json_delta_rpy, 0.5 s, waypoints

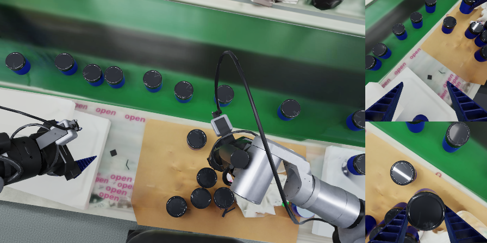R 319 -115 104, 29 17 -94, 50 -86 0, 58. L 289 243 197, 37 -52 -77, -82 -57 0, 80. Camera 192 -9 1023, 21 2 -98, 9 -100 0

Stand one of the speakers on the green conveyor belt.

{"right": {"position": {"x": 23.2, "y": -6.4, "z": 3.3}, "rotation": {"roll": 0.0, "pitch": -0.2, "yaw": 0.0}, "grip": 0.43}, "left": {"position": {"x": 0.0, "y": 0.1, "z": -0.1}, "grip": 0.79}}
